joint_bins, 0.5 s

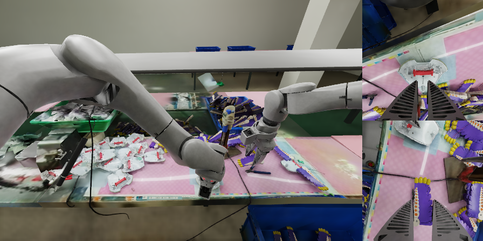R joints 60 -63 -129 -109 13 -28 57, 523 -307 74, 13 0 -99, 97 21 13, 47. L joints -55 3 133 -117 32 21 -54, 471 -102 45, 53 -16 -83, 36 93 5, 23. Base. Camera 41 25 618, 84 0 -54, -1 -100 -2

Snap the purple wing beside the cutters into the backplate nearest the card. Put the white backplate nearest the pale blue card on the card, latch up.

128 128 128 128 128 128 128 5 127 127 130 122 131 136 124 51 128 128 128
